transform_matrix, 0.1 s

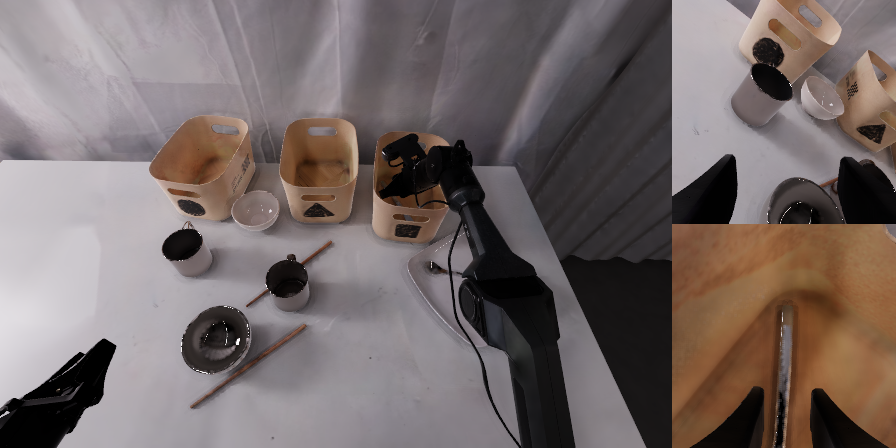R 633 -196 80, 54 19 -82, 46 -88 11, 25. L 194 286 190, 95 -3 -32, 16 -81 56, 52. Camera 86 -47 638, 61 1 -80, 2 -100 0
right matrix: 0.701 0.461 0.544 0.633 0.434 -0.881 0.187 -0.196 0.566 0.105 -0.818 0.080; gripper: 0.025
left matrix: 0.276 0.162 0.947 0.194 0.580 -0.814 -0.030 0.286 0.766 0.558 -0.318 0.190; gripper: 0.052

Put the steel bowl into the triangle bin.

right matrix: 0.667 0.422 0.614 0.632 0.405 -0.897 0.176 -0.211 0.625 0.131 -0.769 0.140; gripper: 0.026
left matrix: 0.602 0.193 0.775 0.211 0.437 -0.892 -0.117 0.264 0.669 0.409 -0.621 0.179; gripper: 0.036
